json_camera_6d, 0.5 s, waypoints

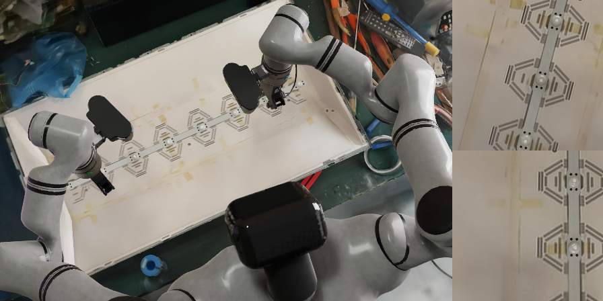R 92 -116 1243, -2 25 97, -45 -87 22, 23. L -257 64 1166, -2 28 96, 65 73 -20, 23. Camera 1260, 0 -24 -97
{"right": {"position": [0.092, -0.116, 1.243], "rotation": [-0.893, 0.430, -0.131, -0.449, -0.867, 0.217], "gripper": 0.023}, "left": {"position": [-0.257, 0.064, 1.166], "rotation": [0.760, -0.620, 0.194, 0.649, 0.733, -0.203], "gripper": 0.023}}

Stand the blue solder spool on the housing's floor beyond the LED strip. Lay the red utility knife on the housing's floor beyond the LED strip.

{"right": {"position": [0.115, -0.087, 1.207], "rotation": [-0.868, 0.457, -0.194, -0.493, -0.842, 0.218], "gripper": 0.023}, "left": {"position": [-0.235, 0.102, 1.152], "rotation": [0.600, -0.753, 0.269, 0.800, 0.571, -0.185], "gripper": 0.023}}
